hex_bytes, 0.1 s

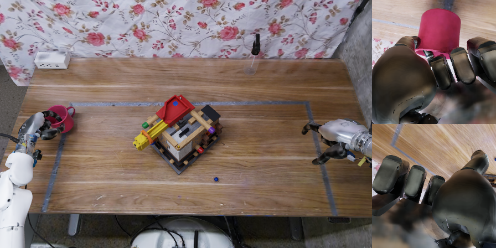R 378 770 350, -26 96 -2, 9 0 -100, 82, tips -8 -125 242, -10 -225 241, 9 -150 145, 31 -152 139, 49 -153 126. L -468 936 533, 52 70 48, -65 -3 76, 5, tips -28 163 220, -28 179 219, -17 159 128, 3 163 122, 21 171 111. Camera 1041, 0 87 49, 100 0 0

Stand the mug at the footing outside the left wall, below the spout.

8008008008008008001C68008008008008008008008008008008008008008008007A074C80983B80685BFFF800800800800800800800800800800800800800800800
